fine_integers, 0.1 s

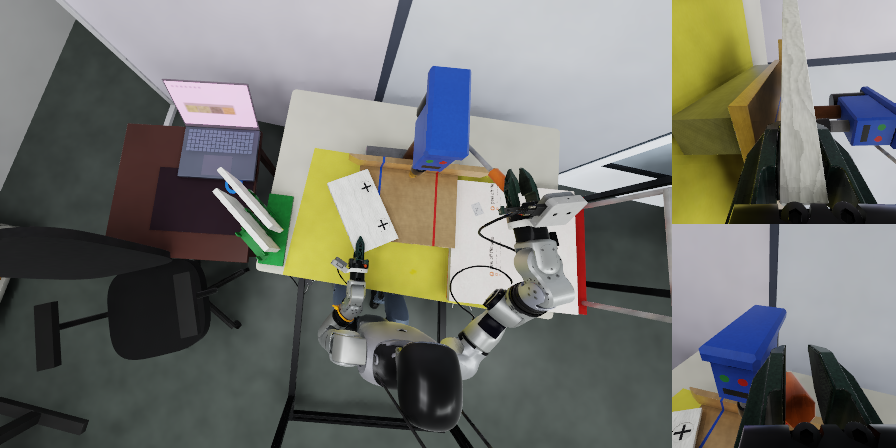R 430 -133 453, 98 20 -5, 21 -98 8, 17. L 291 125 127, 100 4 -6, 7 -8 99, 18. Camera 234 196 884, 13 2 -99, 12 -99 0
42998,-13290,45333,-21919,-3168,-21089,1711,29093,12529,12711,13015,12426,12641,1800

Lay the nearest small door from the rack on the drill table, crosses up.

42987,-13270,45347,-21901,-3174,-21095,1616,28616,11352,13474,12184,11909,12251,0
